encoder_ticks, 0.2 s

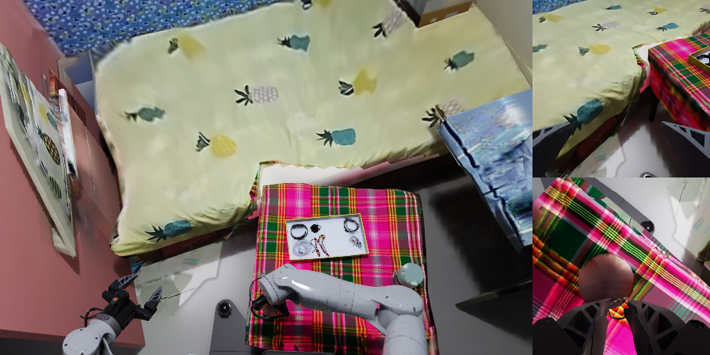R joints -46 -71 6 -101 -33 45 78, 253 44 72, -4 8 -100, 83 55 2, 18. L joints 134 -72 -149 -120 -12 27 -68, 255 416 251, 75 -29 -59, -38 -93 -2, 79. Camera 74 46 1357, 44 3 -90, 4 -100 -1
1522,1242,2115,896,1671,2555,2940,18,3569,1229,353,683,1907,2350,1277,79

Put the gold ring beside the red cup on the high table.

1591,1201,2008,903,1698,2520,2919,12,3569,1229,353,683,1907,2350,1277,79
